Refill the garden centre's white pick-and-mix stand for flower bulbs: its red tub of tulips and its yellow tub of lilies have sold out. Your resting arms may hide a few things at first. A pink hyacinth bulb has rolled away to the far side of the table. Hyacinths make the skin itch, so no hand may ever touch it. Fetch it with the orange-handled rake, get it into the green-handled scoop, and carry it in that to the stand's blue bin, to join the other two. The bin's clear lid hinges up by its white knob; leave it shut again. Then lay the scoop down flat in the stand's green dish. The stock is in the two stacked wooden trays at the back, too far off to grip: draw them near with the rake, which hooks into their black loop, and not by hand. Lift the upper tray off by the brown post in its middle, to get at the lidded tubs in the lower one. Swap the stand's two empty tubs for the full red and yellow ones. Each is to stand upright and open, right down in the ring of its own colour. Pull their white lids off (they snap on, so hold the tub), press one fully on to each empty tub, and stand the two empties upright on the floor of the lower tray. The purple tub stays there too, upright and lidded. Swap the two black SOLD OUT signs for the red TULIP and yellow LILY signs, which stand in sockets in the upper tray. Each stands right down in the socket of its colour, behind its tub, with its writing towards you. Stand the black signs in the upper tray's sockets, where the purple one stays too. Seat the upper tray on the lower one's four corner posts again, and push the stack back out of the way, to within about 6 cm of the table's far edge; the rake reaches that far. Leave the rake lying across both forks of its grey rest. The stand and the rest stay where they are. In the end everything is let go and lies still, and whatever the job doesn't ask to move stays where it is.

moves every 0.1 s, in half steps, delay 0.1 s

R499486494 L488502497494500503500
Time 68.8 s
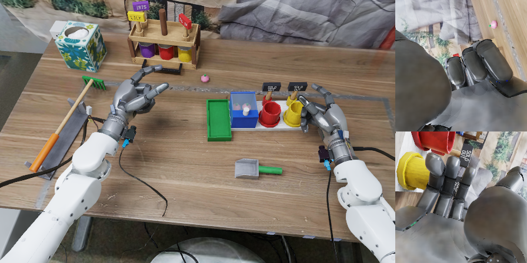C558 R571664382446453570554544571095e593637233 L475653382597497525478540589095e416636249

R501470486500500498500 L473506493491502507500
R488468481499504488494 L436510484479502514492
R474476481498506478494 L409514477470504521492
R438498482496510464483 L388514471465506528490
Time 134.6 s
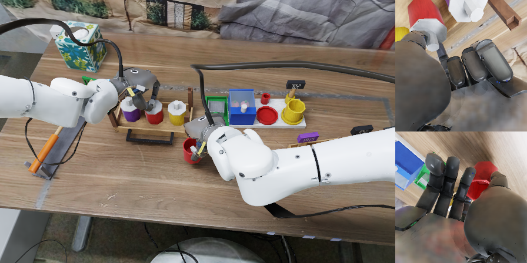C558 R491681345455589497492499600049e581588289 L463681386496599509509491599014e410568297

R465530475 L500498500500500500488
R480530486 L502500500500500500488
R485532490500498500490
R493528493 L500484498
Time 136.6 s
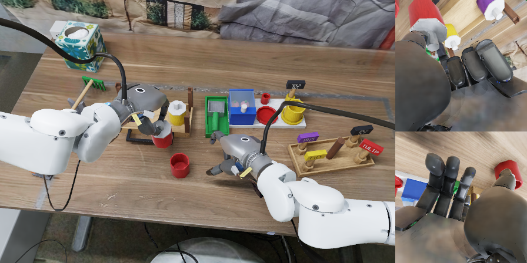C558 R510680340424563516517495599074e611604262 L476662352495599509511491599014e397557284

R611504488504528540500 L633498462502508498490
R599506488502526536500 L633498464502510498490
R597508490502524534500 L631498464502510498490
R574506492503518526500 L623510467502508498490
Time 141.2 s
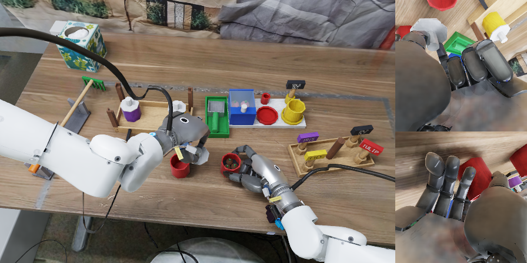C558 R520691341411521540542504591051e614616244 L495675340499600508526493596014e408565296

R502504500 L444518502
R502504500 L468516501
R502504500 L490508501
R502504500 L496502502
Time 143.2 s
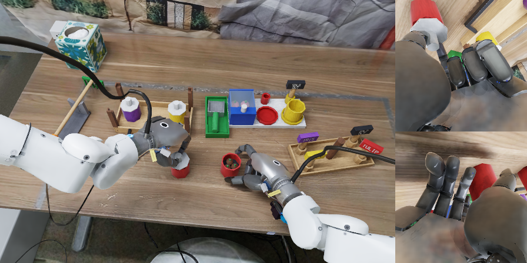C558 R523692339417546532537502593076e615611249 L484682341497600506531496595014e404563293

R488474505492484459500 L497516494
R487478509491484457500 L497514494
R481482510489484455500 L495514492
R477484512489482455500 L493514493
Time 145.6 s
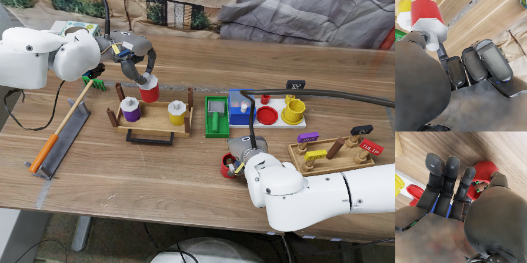C558 R521690341456590508519500598049e595594281 L463653385496600506516495599014e400553288

L501598494
L499576494
Re495488509 L502542500
Re495486509 L502524500
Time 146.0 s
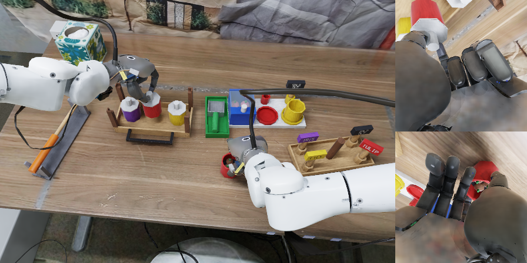C558 R521690341456589509519500598049e595594282 L463671384496600505516496599014e404562293

L502508502
hold
hold
hold
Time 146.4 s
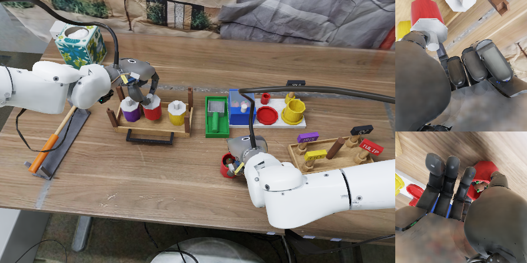C558 R521690341456590508519500598049e595593283 L462672384496600505516496599014e405564294

hold
hold
hold
hold
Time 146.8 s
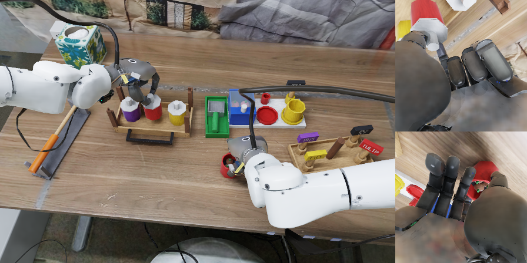C558 R521690341456590508519500598049e595592283 L463672384496600505516496599014e405564294

hold
R502482504 L500516500
R505466506 L500532500
R519446532 L500544498498500502490
R536438557502496500490 L498544498
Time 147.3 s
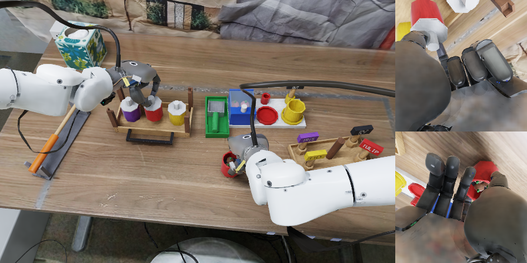C558 R522685342456590507518501598049e597587283 L463677384496600505516496599014e407566295

R557428583502494500490 L500532500
R572426595502496500490 L498522498
R579424604504496500490 L500510498
R577424603504496498490 L500504498
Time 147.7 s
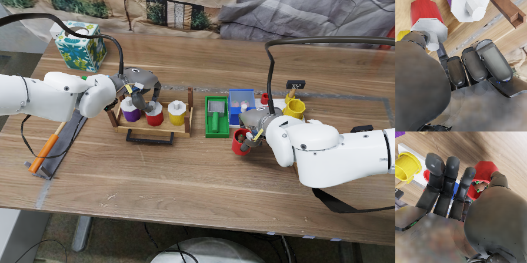C558 R530674355455589505514502599049e602574283 L463681385495600505516496599014e408569296

R579426598504496498490e521432486 L498504496
R577426599504496500490 L498504496
R574442595504496498490 L498504498
R570458589502498498490 L498504498
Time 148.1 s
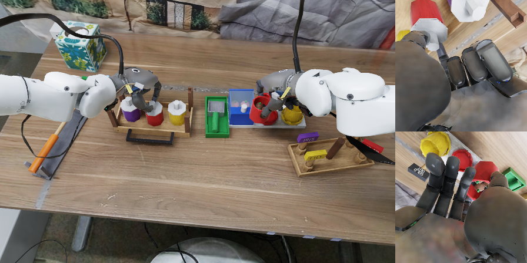C558 R545660375455589504508500600049e606563281 L463681385495600505516496599014e408569296

R553502567500498500490 L500504498
R539536550 L500504498
R523584524 L500504496
R511612509 L500504496
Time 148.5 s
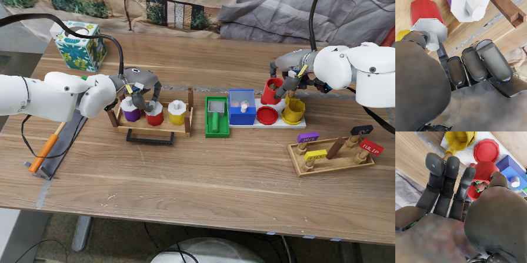C558 R553664387455589504507499600049e604565282 L463681385495600505516496599014e408569296

R504604496 L498504496
R501582492 L498504496
R500546496 L498504496
R500528498 L498504496
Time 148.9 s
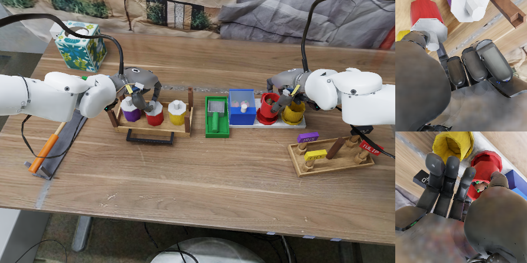C558 R553680386455589503508500600049e601574284 L463681385495600505516496599014e408569296

R498512500 L498504496
R500504500 L498504496
Re504508496 L498504496
L498504496
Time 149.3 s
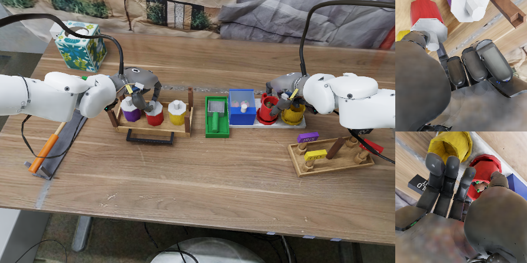C558 R553681386455589503507500600049e600576284 L463681385495600505516496599014e408569296

L498504496
L498504496
L498504496
L498504496
R500502502502498498490 L498504496
R500506502506498497490 L498504496
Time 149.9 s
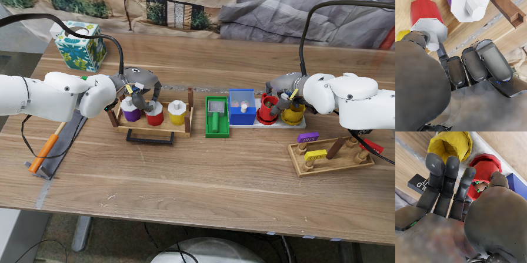C558 R553681386455589503507500600049e601576284 L463681385495600505516496599014e408569296

R500508502 L498504496
R498512496 L498504496
R500510498 L498504496
R502508502 L498504496
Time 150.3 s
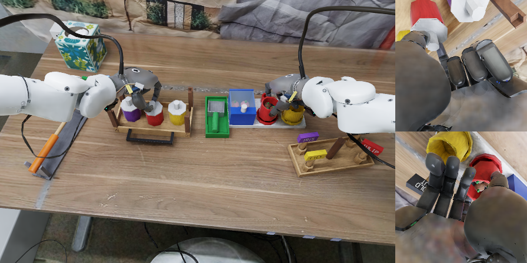C558 R553683386456589505507498600049e601577283 L463681385495600505516496599014e408569296

R502508502 L498504496
R500508500 L498504496
R498510500 L498504496
R498510500 L498504496
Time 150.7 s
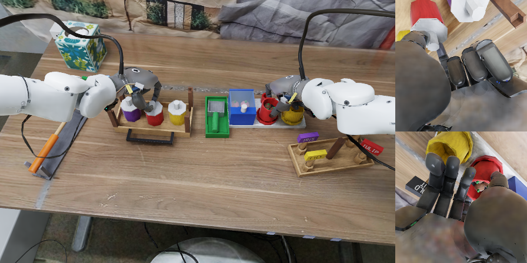C558 R554684386456590505507498600049e600578284 L463681385495600505516496599014e408569296

R498510500 L498504496
R498510500 L498504496
R498506500 L498504496
L498504496
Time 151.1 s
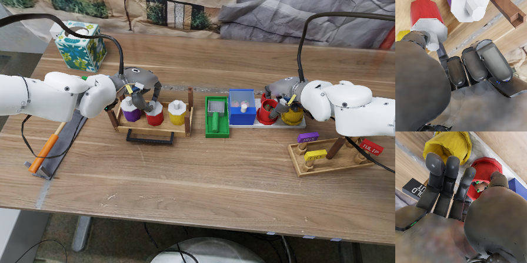C558 R554686386456590505507498600049e600579284 L463681385495600505516496599014e408569296

L498504496
L498504496
L498504496
L498504496
L498504496
L498504496
R500502500500500500531 L500504496498500500521
R500500500500500500531 L498504496498500500521
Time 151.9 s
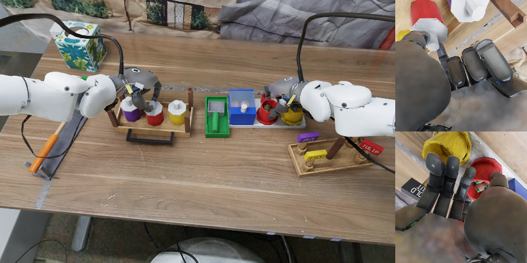C558 R553686386456590505507498600049e599579284 L463681385495600505516496599014e408569296

R500500500498500500525 L500504496498500500517
R500500500498500500505
L500496504
L500496504
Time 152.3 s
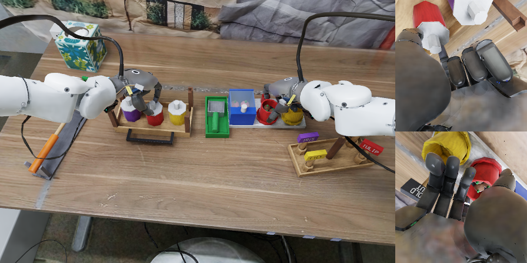C558 R553686386456590504507498600075e599579284 L463682384495600504516497599031e408569296

hold
R500484500 L502484502
R500468500 L504470502
R502452502 L520460502
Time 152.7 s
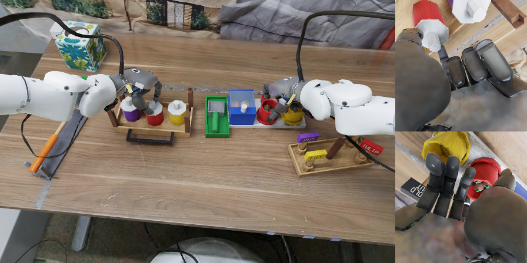C558 R553685386456590504506499600075e600578284 L463680384495600504516497599031e408568296

R504446502 L536460502504500500500
R523454490502506500500 L564466501506500497500
R542464478502512500500 L585472503508502497500
R576478456500520500488 L577480502506502497500
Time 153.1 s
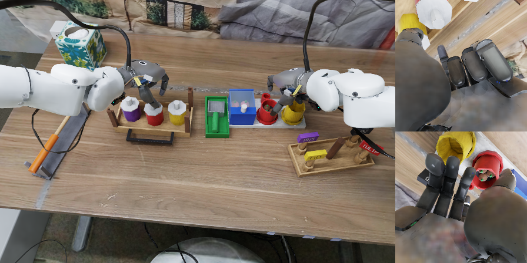C558 R555676385456590506509498600075e604573281 L471674385495600506515494599031e409565297

R597480442498524500488 L556488500506502497500
R610482434498526498486 L530494499
R612482432498528498493 L520498498
R610484432498528498488e561496425 L510498499
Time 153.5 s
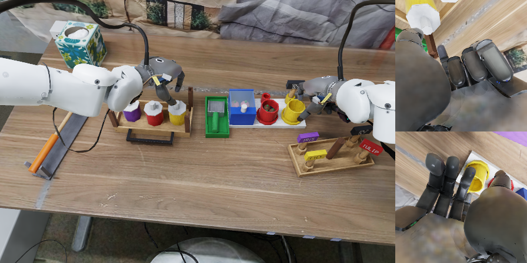C558 R577672373459590513528499596056e617568270 L481671385497599510516491598031e413565299

R610484432500528500492e556500422 L504500500
R608486433500528500488
R609486430498528500492
R604488437498526500487
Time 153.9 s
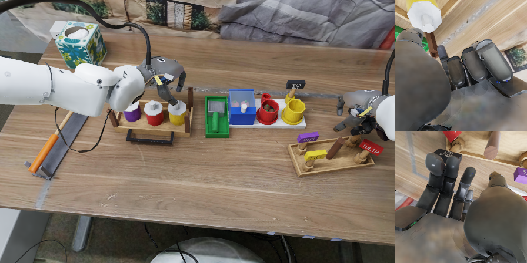C558 R598669360463591520545499589038e626568256 L481671385497599510516491598031e413565300

R601494441500526498491
R574506454500520498500
R549516467498514500500
R522518484
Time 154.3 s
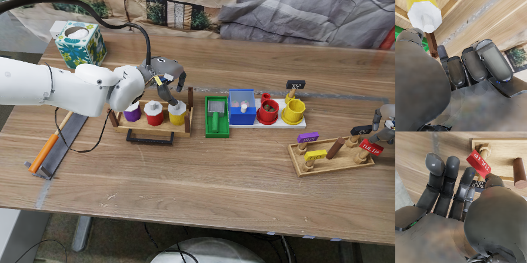C558 R613669352466591524557499582029e630568247 L482671385497599510516491598031e413565300

R513518491
R508512495
R504506496
hold
